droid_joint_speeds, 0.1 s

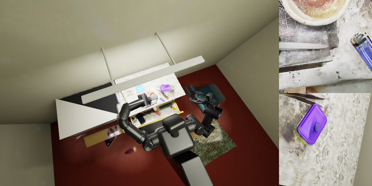R joints 26 -24 -74 -151 -6 71 89, 264 -441 216, 74 31 -60, 40 -92 1, 103. L joints 65 148 60 -118 82 44 -14, 364 7 51, 0 -35 -94, -100 2 0, 11. Camera 180 234 1223, 28 -10 -95, -32 -95 0

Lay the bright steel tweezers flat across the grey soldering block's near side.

[0.00, 0.00, 0.00, 0.00, 0.00, 0.00, 0.00, 0.00, 0.02, 0.00, -0.01, 0.00, -0.03, -0.02, 0.01, 1.00]
